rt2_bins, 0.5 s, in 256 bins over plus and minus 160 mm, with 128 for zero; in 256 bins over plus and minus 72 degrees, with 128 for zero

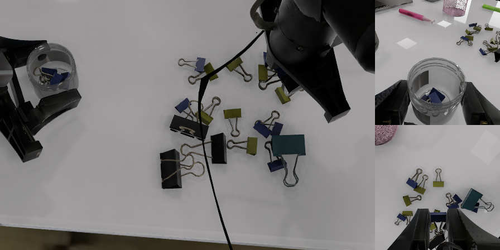R 350 -122 87, 2 1 -100, -87 -49 -2, 16. L 353 126 28, 50 -76 -41, -83 -56 2, 50. Camera 10 1 853, 34 -3 -94, 5 -100 5

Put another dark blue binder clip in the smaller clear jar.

0 130 156 132 134 125 138 224 128 128 128 128 128 128 131
